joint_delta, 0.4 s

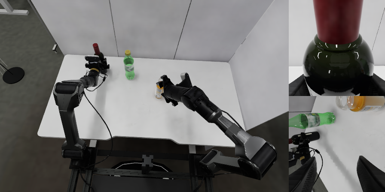R joints 43 77 -65 -5 40 95, 286 -66 280, 56 43 -71, -55 -44 -70, 51. L joints 0 124 -67 -1 -36 0, 571 312 110, 95 1 -31, 1 -100 0, 61. Camera -102 -1 940, 46 2 -89, 7 -100 2

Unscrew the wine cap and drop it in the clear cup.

R500500500500500500499 L499447499492556504485
